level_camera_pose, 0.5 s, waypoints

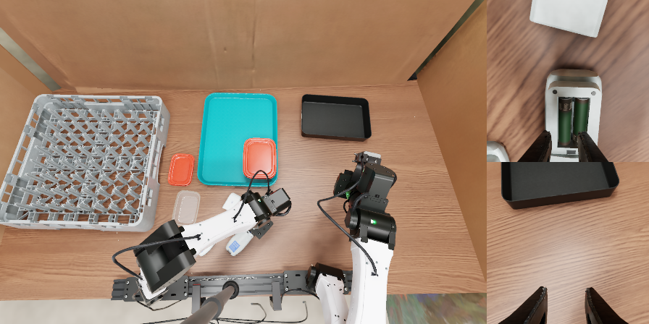R 300 710 243, 20 70 69, 97 -2 -26, 21. L 26 891 134, -1 100 2, 72 2 -70, 19. Camera 945, -1 93 37, 100 1 0
R575678311520570569597498474021 L506723284499600502572502430019

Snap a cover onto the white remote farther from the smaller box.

R575678311520570568597498474022 L509714286505600507571501429020
